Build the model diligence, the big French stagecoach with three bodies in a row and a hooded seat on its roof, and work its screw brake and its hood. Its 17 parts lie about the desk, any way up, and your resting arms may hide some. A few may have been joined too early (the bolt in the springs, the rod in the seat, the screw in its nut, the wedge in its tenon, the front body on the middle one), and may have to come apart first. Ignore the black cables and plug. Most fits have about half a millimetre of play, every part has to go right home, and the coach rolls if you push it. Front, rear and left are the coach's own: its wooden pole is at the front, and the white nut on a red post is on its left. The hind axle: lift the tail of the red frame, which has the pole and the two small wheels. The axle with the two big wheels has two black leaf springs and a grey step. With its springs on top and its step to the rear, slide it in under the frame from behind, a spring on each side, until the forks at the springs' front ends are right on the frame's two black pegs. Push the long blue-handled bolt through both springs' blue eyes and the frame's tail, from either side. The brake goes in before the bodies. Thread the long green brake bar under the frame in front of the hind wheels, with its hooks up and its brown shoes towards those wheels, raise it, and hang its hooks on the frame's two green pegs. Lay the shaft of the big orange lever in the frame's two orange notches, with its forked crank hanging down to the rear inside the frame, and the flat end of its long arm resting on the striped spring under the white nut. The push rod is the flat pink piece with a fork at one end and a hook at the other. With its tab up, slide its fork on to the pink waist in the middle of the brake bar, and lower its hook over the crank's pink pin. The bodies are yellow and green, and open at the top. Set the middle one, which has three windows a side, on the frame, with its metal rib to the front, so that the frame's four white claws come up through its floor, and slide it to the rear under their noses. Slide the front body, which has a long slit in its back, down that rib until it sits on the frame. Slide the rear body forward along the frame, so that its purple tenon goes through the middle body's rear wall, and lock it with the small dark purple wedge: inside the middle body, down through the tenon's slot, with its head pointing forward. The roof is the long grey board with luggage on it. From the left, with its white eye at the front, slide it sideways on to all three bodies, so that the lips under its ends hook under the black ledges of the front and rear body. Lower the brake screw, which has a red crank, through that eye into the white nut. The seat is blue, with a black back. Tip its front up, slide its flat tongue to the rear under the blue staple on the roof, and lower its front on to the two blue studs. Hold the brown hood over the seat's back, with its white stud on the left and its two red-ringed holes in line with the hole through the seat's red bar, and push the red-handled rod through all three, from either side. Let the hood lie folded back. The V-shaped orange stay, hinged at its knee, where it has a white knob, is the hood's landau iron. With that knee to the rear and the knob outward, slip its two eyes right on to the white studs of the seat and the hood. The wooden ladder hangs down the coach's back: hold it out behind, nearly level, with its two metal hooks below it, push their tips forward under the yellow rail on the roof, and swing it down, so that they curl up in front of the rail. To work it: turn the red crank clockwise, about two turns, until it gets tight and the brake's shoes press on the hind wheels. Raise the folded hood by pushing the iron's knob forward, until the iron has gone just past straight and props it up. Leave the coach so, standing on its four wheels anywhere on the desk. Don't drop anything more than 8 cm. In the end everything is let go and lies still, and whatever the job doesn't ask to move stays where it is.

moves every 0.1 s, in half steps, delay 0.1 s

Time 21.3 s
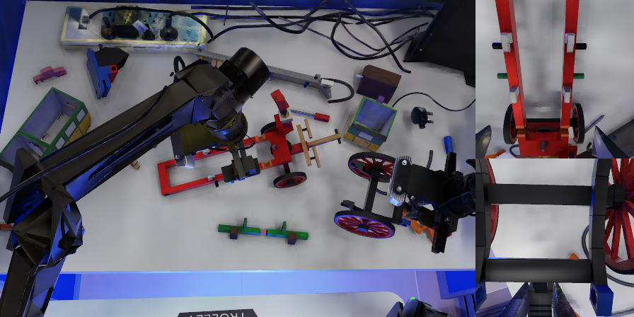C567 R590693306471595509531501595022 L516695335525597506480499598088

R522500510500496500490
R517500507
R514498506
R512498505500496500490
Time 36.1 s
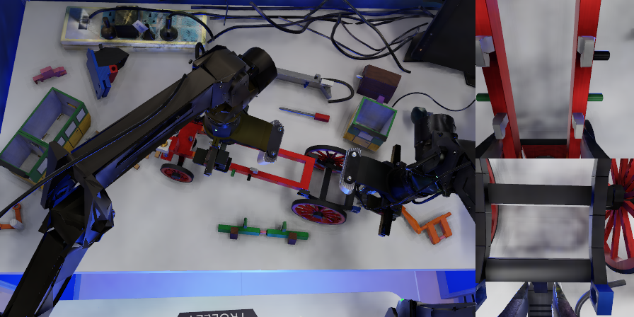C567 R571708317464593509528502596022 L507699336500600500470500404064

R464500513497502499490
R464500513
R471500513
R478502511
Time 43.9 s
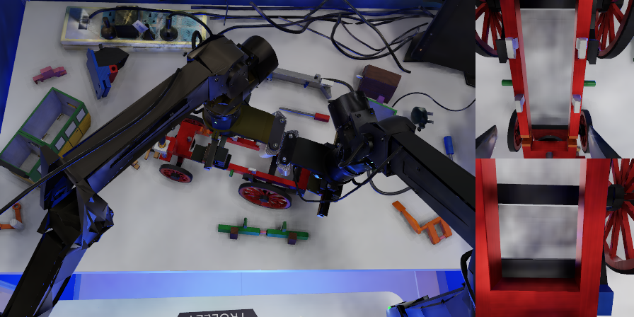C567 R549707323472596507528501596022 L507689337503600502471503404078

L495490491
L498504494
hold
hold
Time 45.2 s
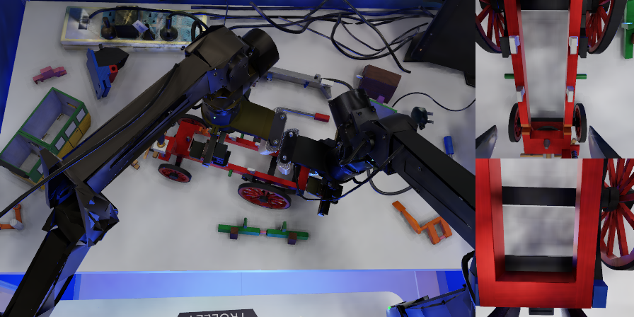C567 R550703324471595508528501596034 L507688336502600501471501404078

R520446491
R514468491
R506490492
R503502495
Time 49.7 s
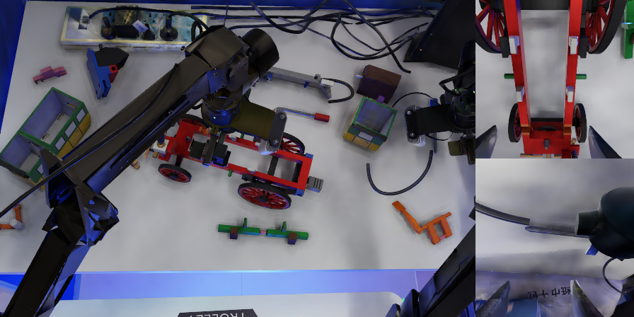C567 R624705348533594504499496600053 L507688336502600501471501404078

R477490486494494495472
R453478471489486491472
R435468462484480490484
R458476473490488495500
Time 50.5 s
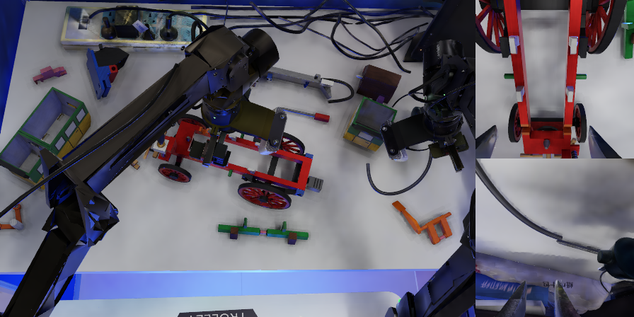C567 R609697339542591499483509598025 L507688336502600501471501404078

R469474462494500489500
R465468454498504486500
R453460445499504484500
R470472459498504488500
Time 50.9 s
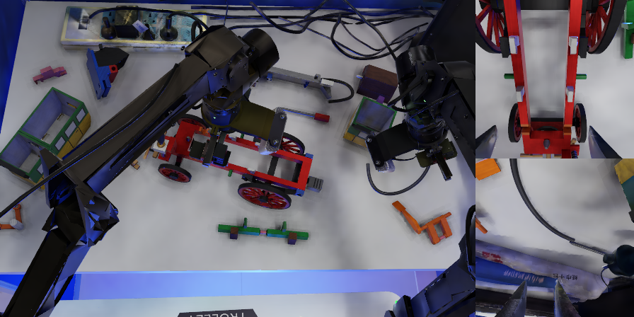C567 R601691332548587499482511598025 L507688336502600501471501404078

R478474463507516487500
R477468459517528486500
R476468464524534488500
R485474473524538490500
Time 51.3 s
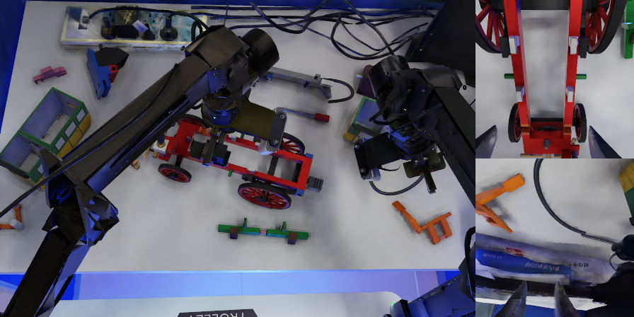C567 R596685326554584500495504600025 L507688336502600501471501404078

R493482483525538492500
R494484487527538494500
R494486494528538495500
R495486497529538497500
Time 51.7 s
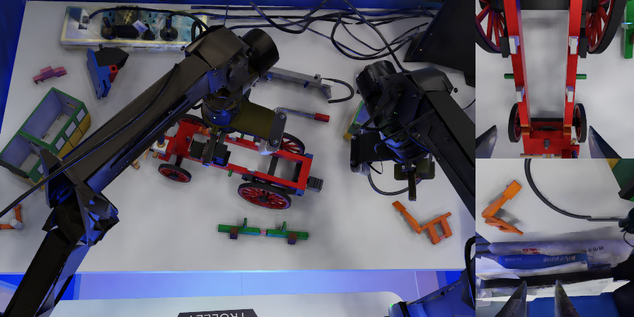C567 R594683324557582500518488598025 L507688336502600501471501404078

R496490499527538498500
R497492499527538498500
R498494501525538499500
R499494503525538499500
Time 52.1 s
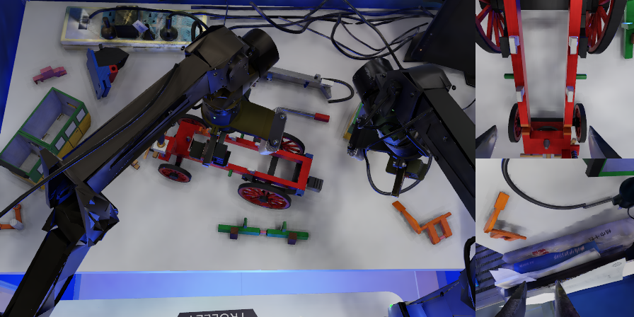C567 R593682325557582500539472588025 L507688336502600501471501404078

R497496505525538500500
R497496505525538500500
R497498505525538500500
R497500505526538502500
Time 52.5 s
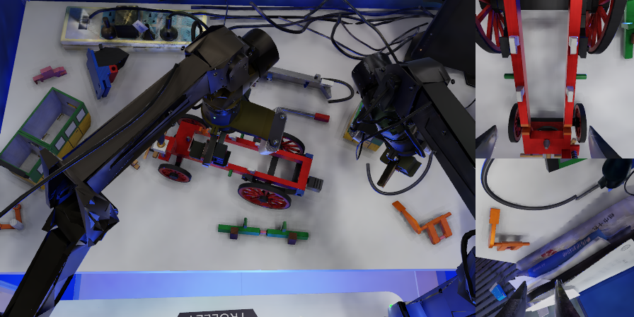C567 R593681326557582501558459571025 L507688336502600501471501404078

R498500507526538502500
R499500509526538502500
R499502509525540505500
R499504509525540505500
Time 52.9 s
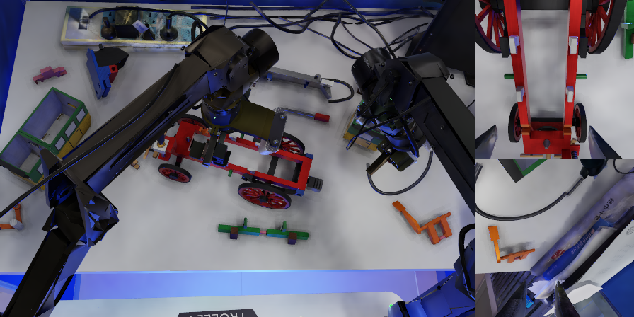C567 R593681328557582501572450549025 L507688336502600501471501404078

R497504509525540505500
R497504511525538505500
R499504511525538505500
R499504511525540505500
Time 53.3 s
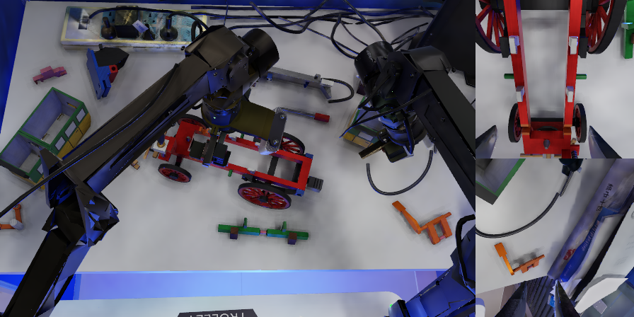C567 R593682331555584500581447523025 L507688336502600501471501404078

R500504513525540505500
R500504513525540505500
R500506515524540503500
R500506515524540503500
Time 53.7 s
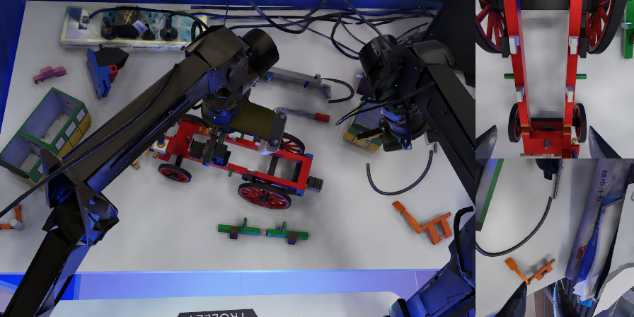C567 R593683333553585500584447495025 L507688336502600501471501404078

R500506515525540505500
R500504515525540505500
R501506516525540505500
R501508516525540505500
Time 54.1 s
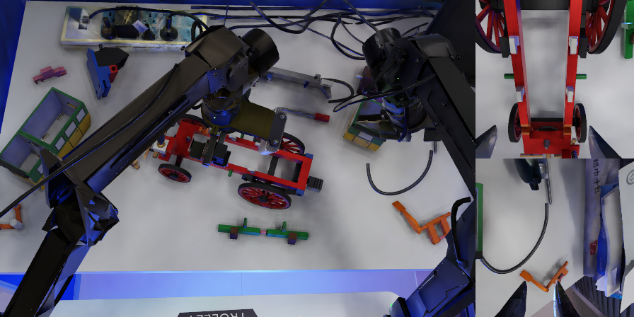C567 R594684337552586499581451468025 L507688336502600501471501404078

R503506516525542505500
R503506516523542505500
R503506516523542505500
R503508516523540505500
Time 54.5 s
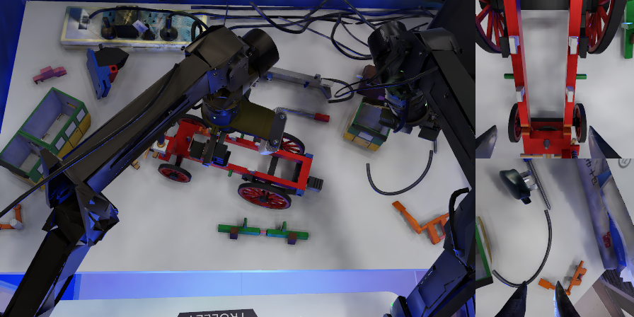C567 R595685340549587499571459442025 L507688336502600501471501404078

R503508518523540505500
R505508517523540505500
R505508517522542504500
R505508517522542504500
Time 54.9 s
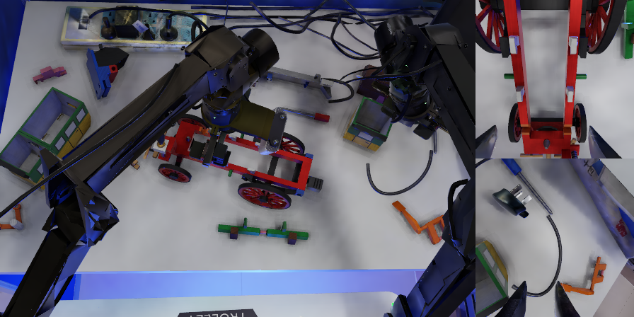C567 R596686343547588499555470422025 L507688336502600501471501404078

R505508517523542505500
R506508519523542505500
R506508519523542505500
R506508519520540504500
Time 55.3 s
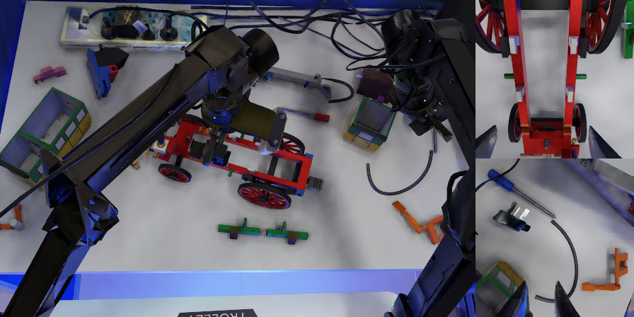C567 R597688347545590499534482408025 L507688336502600501471501404078

R508508518520540504500
R510510518521542506500
R510510518521542506500
R510508518521542506500
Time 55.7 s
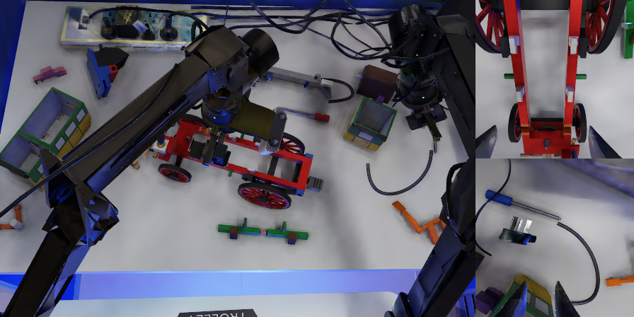C567 R600690350542591499510495401025 L507688336502600501471501404078

R508508518520542504500
R510510518520542504500
R510510518521542506500
R512510519521542506500
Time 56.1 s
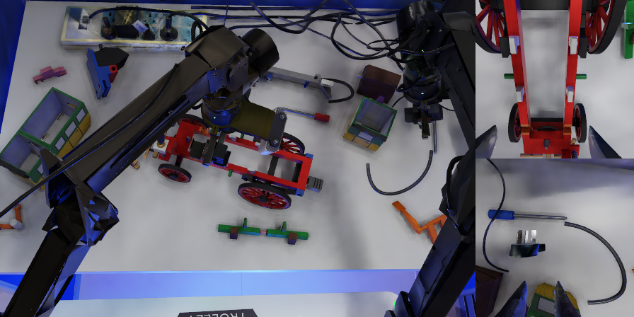C567 R602692354540592500485507401025 L507688336502600501471501404078

R512510519521542506500
R512510519519542507500
R512510519519542507500
R512510519518542505500
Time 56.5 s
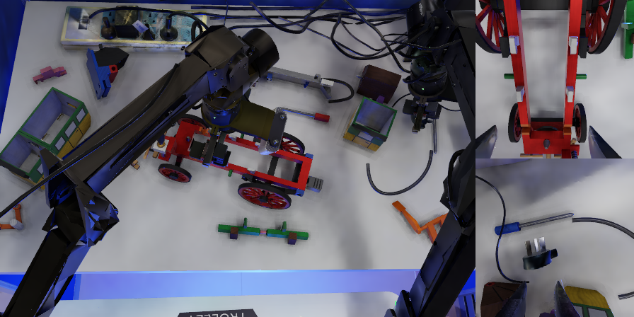C567 R605694358537593501460517410025 L507688336502600501471501404078

R512510519518542505500
R514510519519542507500
R516510518519542507500
R516512518519542507500
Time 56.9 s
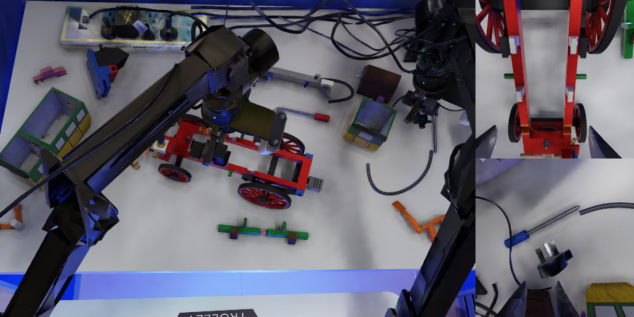C567 R608696361535594502438525426025 L507688336502600501471501404078

R514512519519542507500
R514510519519542507500
R516510518517542507500
R518512517517542507500
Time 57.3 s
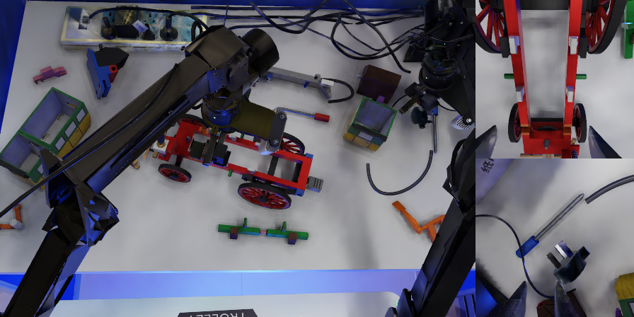C567 R612698365533594504421530447025 L507688336502600501471501404078

R517512515517542507500
R518512517517542507500
R518510517517542507500
R520512517518542509500
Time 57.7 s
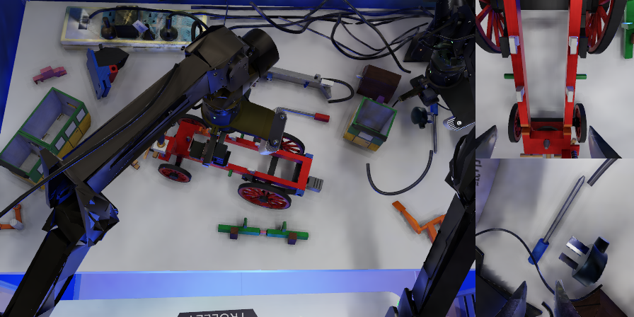C567 R616701368530595506409531472025 L507688336502600501471501404078

R517510515517540507500
R515510514514534506500
R510508512513528507500
R504504507508518504500
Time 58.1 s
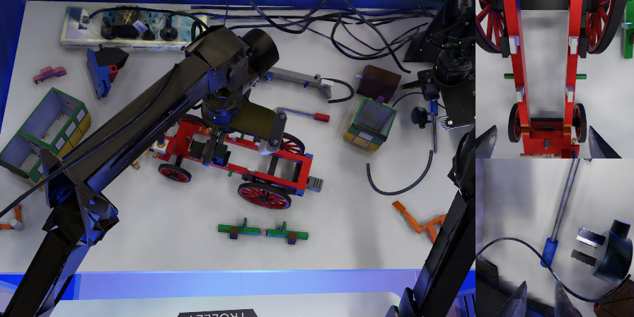C567 R619703370529596508404529495025 L507688336502600501471501404078

R506502506508516504500
R507504508508518504500
R509506508508522506500
R509506508508522506500
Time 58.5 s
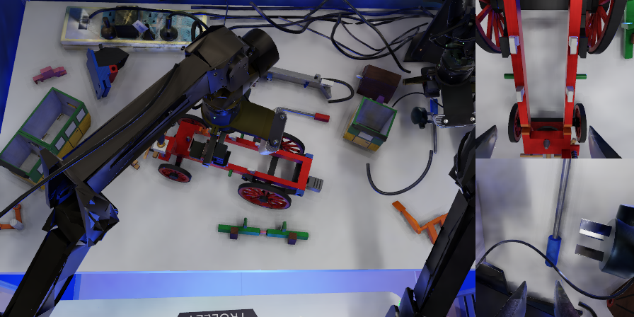C567 R621704371528596508404527506025 L507688336502600501471501404078

R504502505506514505500
R501500504503506503500
hold
hold
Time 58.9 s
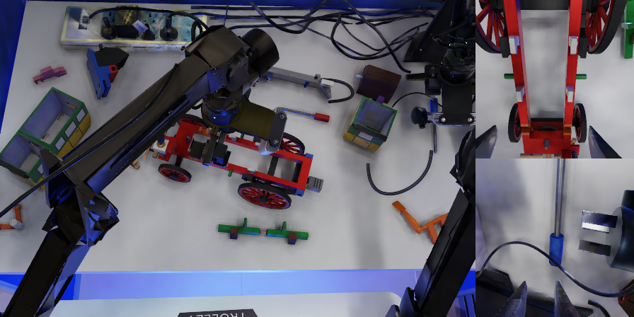C567 R622704372527596509404526512025 L507688336502600501471501404078

hold
hold
hold
hold
hold
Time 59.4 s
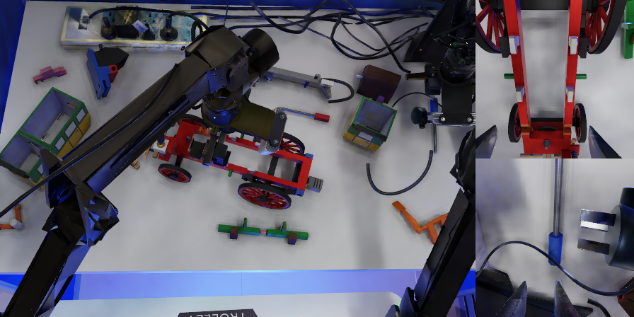C567 R622704372526596509404525512025 L507688336502600501471501404078

R499518498
R500532500500502500500
R500532500
R499526503
R499522503
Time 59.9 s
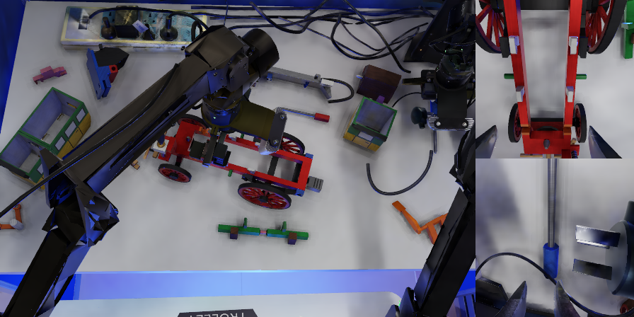C567 R622709372526596509404525513025 L507688336502600501471501404078

R499522503
R499518503
R499516503
R500518500
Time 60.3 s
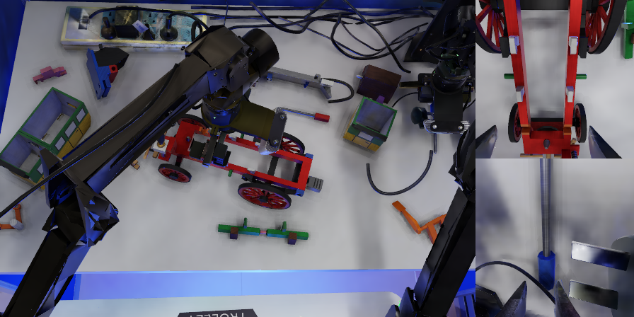C567 R622712372526596509404525513025 L507688336502600501471501404078

R500518500
R498514501
R498508501
R498504501
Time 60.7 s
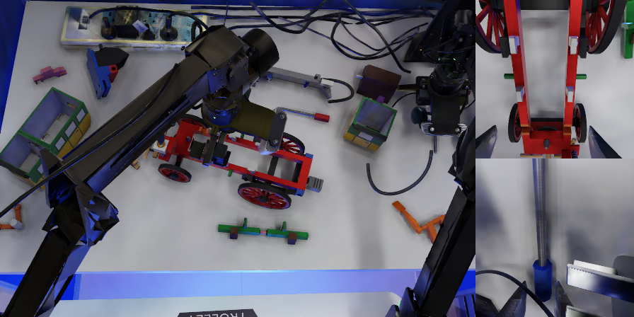C567 R622715372526596509404525513025 L507688336502600501471501404078

hold
hold
R500502500501500497475
R500502500501500497475
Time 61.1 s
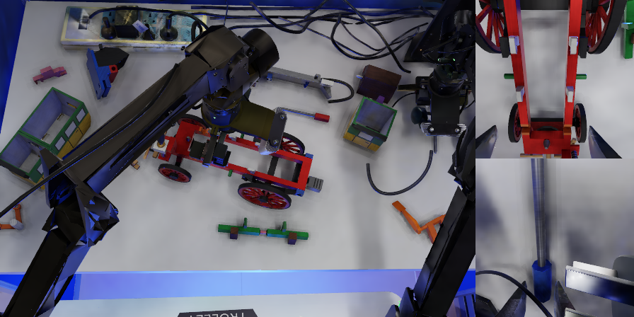C567 R622715372526596509404525513014 L507688336502600501471501404078

R502500499499500498486
R500500500500500500486
R500500500500500500486
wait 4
R500474500 L509494482496500487460
